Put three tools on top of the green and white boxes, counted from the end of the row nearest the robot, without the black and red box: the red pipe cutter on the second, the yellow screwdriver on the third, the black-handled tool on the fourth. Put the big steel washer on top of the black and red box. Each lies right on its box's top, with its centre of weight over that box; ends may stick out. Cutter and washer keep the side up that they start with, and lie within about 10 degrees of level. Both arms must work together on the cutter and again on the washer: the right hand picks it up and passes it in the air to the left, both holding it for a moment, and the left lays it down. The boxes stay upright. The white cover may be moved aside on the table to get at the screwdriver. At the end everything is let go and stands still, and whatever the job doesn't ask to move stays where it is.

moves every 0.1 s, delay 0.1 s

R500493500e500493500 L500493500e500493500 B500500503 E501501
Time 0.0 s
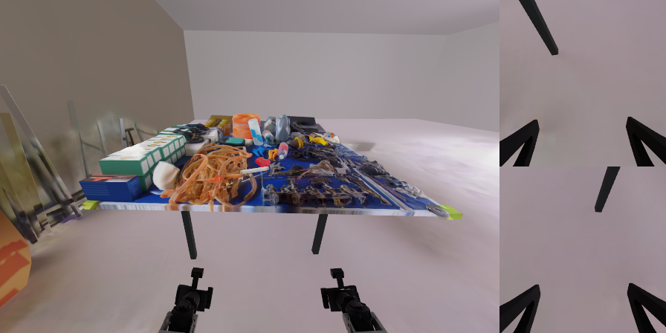C525 R591696359511565575599486498089e578659210 L446694361495564577599513496089e451659210 E500524

R501487499e501486500 L499482501e499486500
R501481500e501481500 L499475501e499481500
R501480500e500478500 L499475502e499478501
R502480499e500476500 L499473502e499476501
R502479499e501477500 L499472502e499476501
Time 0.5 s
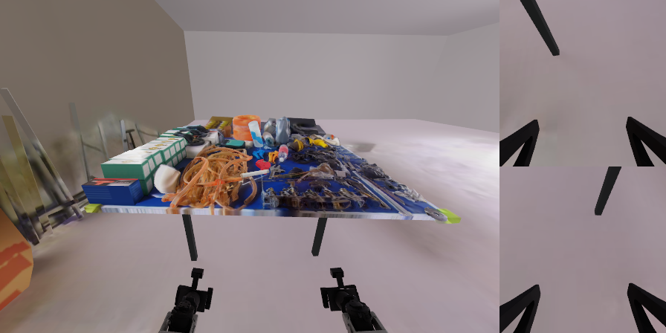C524 R592694361510565575599486499089e581658211 L447694360494564576599513497089e453658210 E500524

R502480499e501477500 L499472502e499477501
R502480499e501478500 L499473502e499478501
R502479499e500478500 L499473502e499478501
R502480499e500478500 L499475502e499478501
R502480499e501477500 L500476501e500478501
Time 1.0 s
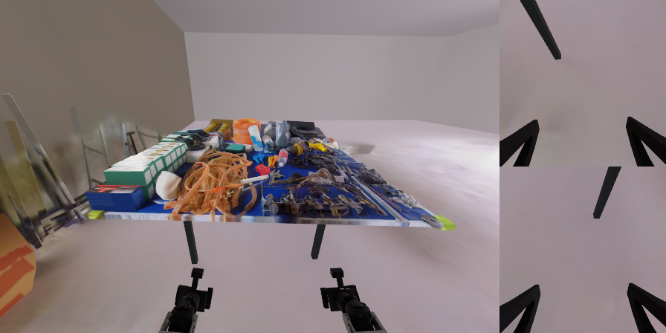C525 R593695362508565576599486501089e586659213 L449694358492564576599513499089e458659208 E500524

R502480499e501477500 L500476501e500478500
R502480499e501478500 L500476501e500478500
R502480499e500478500 L500476501e500478501
R502480499e500478500 L500477500e500478500
R502480499e501477500 L500477501e500477500
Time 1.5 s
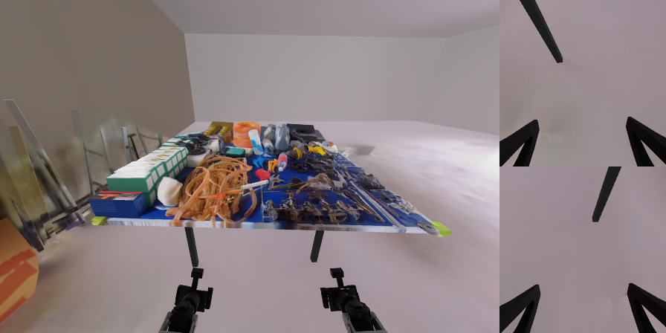C524 R588699359510565575599486498089e577663210 L444698359494564577599513496089e449663209 E500524

R502480499e501477500 L499477501e500477500
R502479499e501478500 L499477501e500478500
R502479499e500478500 L500477500e500478500
R502480499e500478500 L500477500e500478500
R502480499e501478500 L500478500e500478500
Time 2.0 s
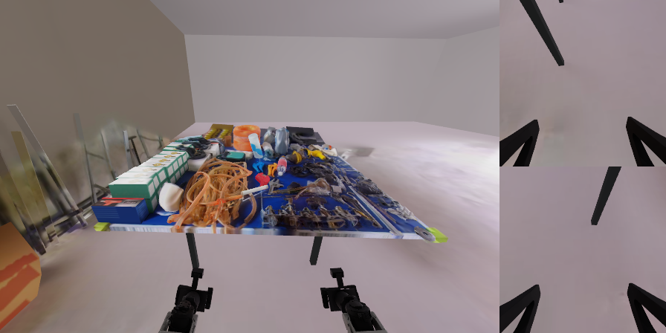C524 R590695363511565575599486498089e578660214 L446695364495564577599513496089e450660214 E500524

R502480499e501478500 L500478500e499478500
R502480499e501478500 L499477500e499478500
R502480499e500477500 L500477500e500477500
R502480499e501477500 L500477500e500477500
R502480499e501477500 L500477500e500477500
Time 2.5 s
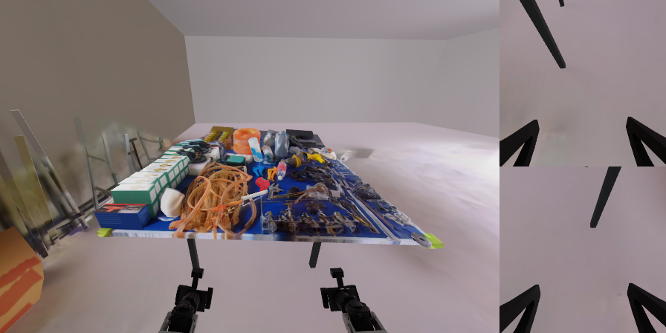C524 R588694362510565575599486499089e577659212 L444694362494564577599513497089e449659211 E500524

R503479499e501478500 L499477500e500478500
R502480499e500478500 L500477500e500478500
R501480499e500478500 L500478500e500478500
R501480499e501478500 L500477501e500478501
R502480499e501478500 L500477501e500478501
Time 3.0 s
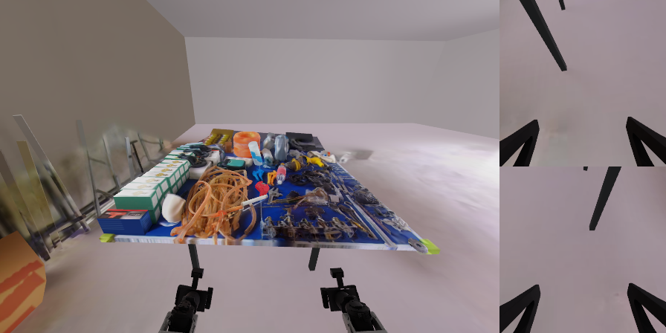C524 R591692362510565575599486498089e579657212 L447692362495564577599513496089e452657212 E500524

R502480499e501478500 L500478500e500478500
R502480499e500478500 L500478500e500478500
R502480499e501477500 L500478500e500477500
R502480499e501477500 L500478500e500477500
R502480499e501478500 L500477500e500478500
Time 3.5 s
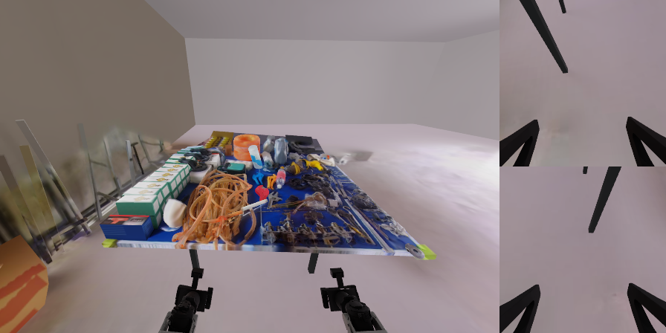C524 R589695365510565575599486498089e578659216 L445694365495564577599513496089e450659215 E500524

R502480499e500478500 L500477500e500478500
R502480499e500478500 L500478500e500478500
R502480499e501478500 L500478500e500478500
R502480499e501478500 L500478500e500478500
R502480499e501478500 L500478500e500478500
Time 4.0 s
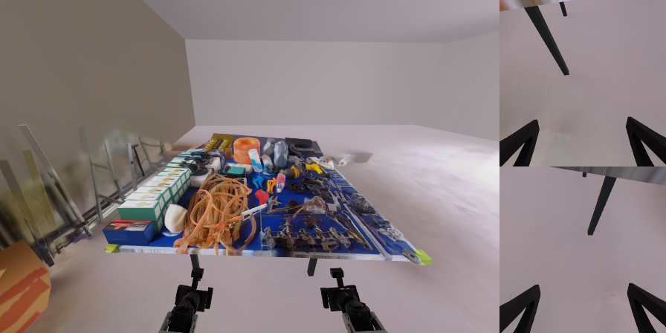C525 R590696360512565575599486496089e576660210 L446695363496564577599513494089e448660212 E500524

R502480499e500477500 L500478500e500477500
R502480499e500477500 L500478500e500477500
R502479499e501478500 L500477500e500478500
R502479499e501478500 L500477500e500478500
R502480499e501478500 L500478500e500478500
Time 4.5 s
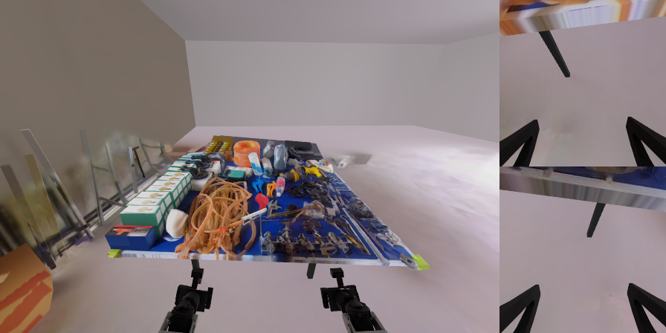C524 R589695363511565575599486498089e577659213 L444694363495564577599513496089e449659213 E500524

R502480499e501478500 L500478500e500478500
R502480499e500478500 L500478500e500478500
R502480499e500478500 L500478500e500478500
R502480499e501477500 L500477500e500477500
R502480499e501477500 L500477500e500477500
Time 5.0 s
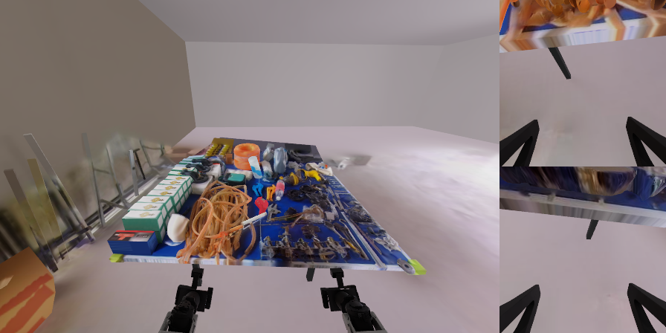C524 R588695366510565575599486498089e577659216 L444694366494564577599513496089e449659216 E500524

R502480499e501477500 L500477500e500477500
R502479499e500478500 L500478500e500478500
R502479499e500478500 L500478500e500478500
R502480499e501478500 L500478500e500478500
R502480499e501478500 L500478500e500478500
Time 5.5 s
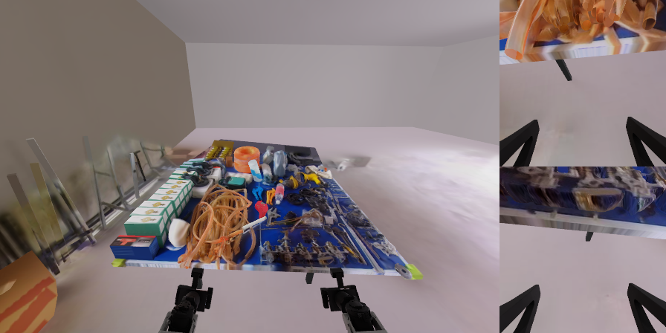C524 R591692363510565575599486498089e580657213 L447692363494564577599513496089e452657213 E500524

R502480499e501478500 L500478500e500478500
R501487499e500484500 L500484500e500484500
R502493499e501490500 L500491500e500491500
R502499499e501496500 L500497500e500496500
R502501499e500497500 Le500497500
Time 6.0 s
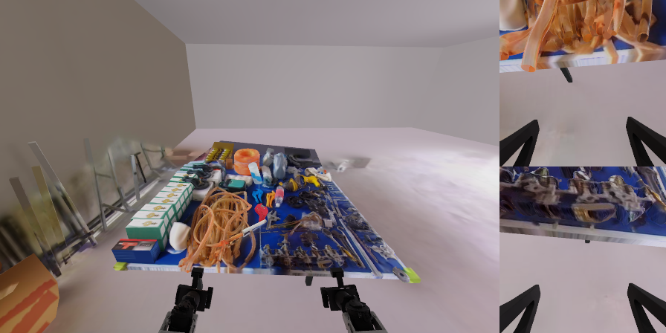C524 R589693364510565576599486499089e579658214 L445693363494564577599513497089e452658212 E500524

R502501499e500498500 Le500498500
R502501499e501498500 Le500498500
hold
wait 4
R501492500e501492500 L500492500e500492500
R501485500e501485500 L500484500e500485500
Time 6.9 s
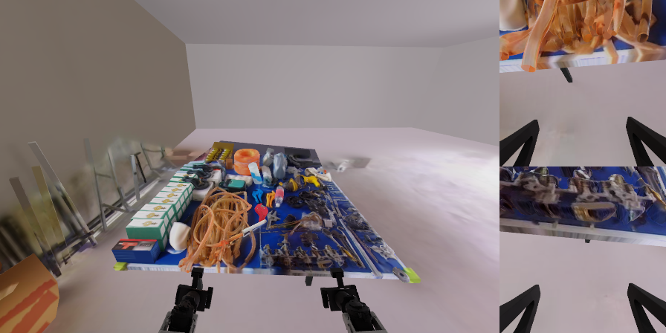C524 R589693364510565576599486499089e579658214 L445693363494564577599513497089e452658212 E500524

R500479500e500480500 L499479500e500480500
R500477500e500478500 L499478500e500478500
R500477500e500477500 L500478500e500477500
R500478500e500477500 L500478500e500477500
R499478500e500478500 L500478500e500478500
